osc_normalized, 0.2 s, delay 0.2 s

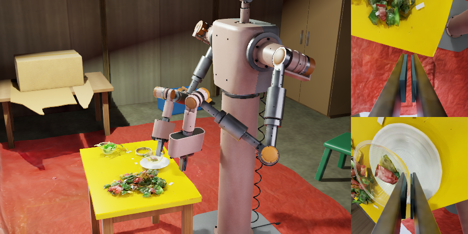R 401 -50 46, 32 27 -91, -70 -58 -41, 3. L 417 314 149, 5 -20 -98, -97 -23 0, 4. Camera 938 1682 893, -32 -88 -34, -94 34 0

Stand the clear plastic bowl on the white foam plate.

[0.003, -0.001, -0.007, 0.004, 0.004, -0.006, 0.38, 0.000, 0.000, 0.000, 0.000, 0.000, 0.000, 0.91]
